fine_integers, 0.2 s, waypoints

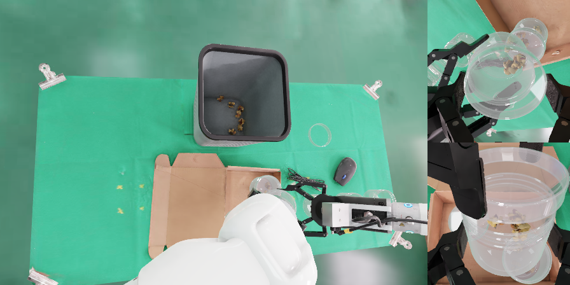R 401 -116 182, 10 70 -70, 99 -10 4, 80. L 400 -89 231, -1 -45 -89, 63 69 -35, 83. Camera 459 197 850, 16 -22 -96, -6 -98 21
40050,-11577,18241,-18537,-17096,-8172,7956,39978,-8937,23096,9839,27489,-6595,8271

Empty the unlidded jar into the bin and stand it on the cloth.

40002,-11452,18265,-18520,-17082,-8173,6168,39967,-7061,23678,10088,27414,-6581,6608
